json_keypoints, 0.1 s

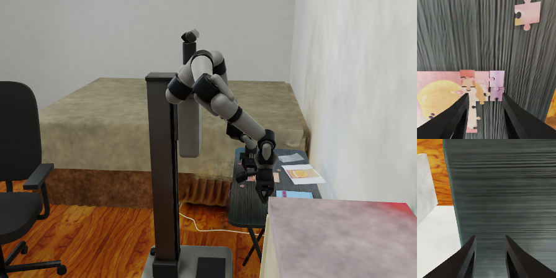R 346 -364 81, 1 0 -100, 5 100 0, 28. L 310 -25 31, 1 0 -100, -100 5 -1, 33. Base. Camera 210 -1732 822, -5 94 -34, 100 6 0
{"right": {"points": [344.1, -364.7, 201.2, 344.4, -388.2, 81.1, 346.8, -340.2, 81.3]}, "left": {"points": [308.8, -25.0, 151.2, 283.0, -23.9, 31.0, 336.2, -26.4, 31.4]}, "base": [0.0, 0.0, 0.000]}

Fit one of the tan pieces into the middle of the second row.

{"right": {"points": [344.1, -364.6, 201.1, 344.4, -387.7, 81.1, 346.7, -340.7, 81.2]}, "left": {"points": [334.8, -7.3, 156.3, 309.0, -6.6, 36.0, 363.1, -9.0, 36.6]}}
